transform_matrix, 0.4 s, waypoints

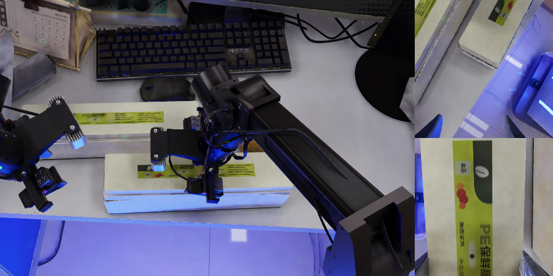R 367 -61 96, -1 36 -93, 100 3 0, 70. L 326 153 194, 23 -40 -89, -87 -50 0, 52. Camera 9 -11 848, 49 -10 -87, -5 -100 8
right matrix: -0.028 1.000 -0.006 0.367 0.932 0.028 0.361 -0.061 0.361 0.005 -0.932 0.096; gripper: 0.070
left matrix: 0.442 -0.866 0.234 0.326 -0.767 -0.500 -0.401 0.153 0.464 -0.003 -0.886 0.194; gripper: 0.052

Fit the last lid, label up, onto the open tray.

right matrix: -0.026 1.000 -0.015 0.368 0.949 0.029 0.312 -0.058 0.313 -0.006 -0.950 0.083; gripper: 0.029
left matrix: 0.442 -0.866 0.233 0.326 -0.768 -0.500 -0.401 0.153 0.464 -0.002 -0.886 0.194
